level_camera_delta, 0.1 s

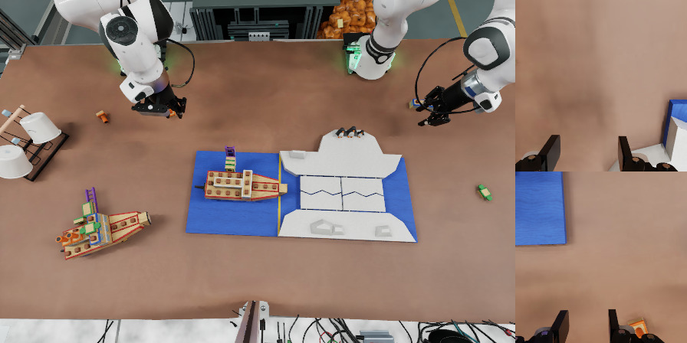R -312 762 484, 0 100 0, -100 0 5, 41. L 591 812 498, -28 96 3, -9 0 -100, 57. Camera 936, -2 94 33, 100 2 0

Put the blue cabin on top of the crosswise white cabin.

R500500500500500500501 L572504548500503499501
